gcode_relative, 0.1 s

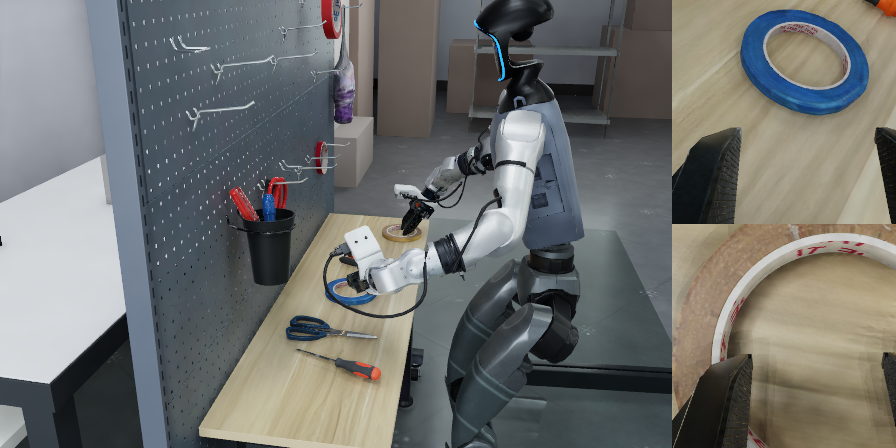R 260 -329 19, 53 15 -84, 24 -97 -2, 41. L 270 194 124, 43 -80 -41, -79 -55 25, 42. Camera 45 1294 664, 23 -90 -36, -97 -24 0

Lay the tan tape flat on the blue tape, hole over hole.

T1 G91 G1 X-0.9 Y-7.6 Z3.5 A0.1 B0.0 C-4.1 S41.9
T2 G91 G1 X0.0 Y0.0 Z0.0 A0.0 B0.0 C0.0 S42.3
